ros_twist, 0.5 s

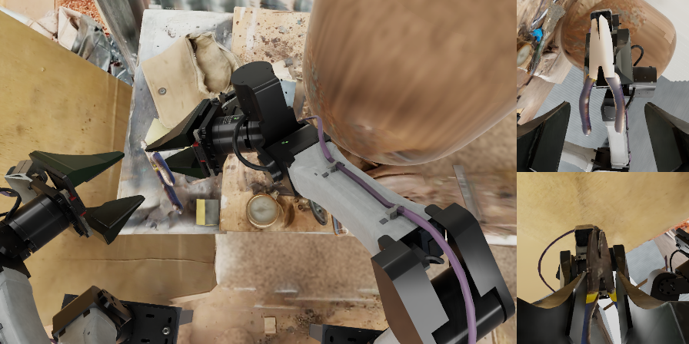R 259 165 197, -4 93 -36, -52 -33 -79, 29. L 204 202 226, 78 -52 -33, 50 21 84, 78. Camera 55 1 778, 32 2 -95, 11 -99 1

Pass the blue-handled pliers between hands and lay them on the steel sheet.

right_twist: {linear: {x: 0.000, y: 0.000, z: 0.003}, angular: {x: 0.01, y: 0.00, z: 0.00}}
right_gripper: {position: 0.000}
left_twist: {linear: {x: 0.022, y: -0.031, z: -0.020}, angular: {x: -0.03, y: 0.06, z: 0.03}}
left_gripper: {position: 0.078}
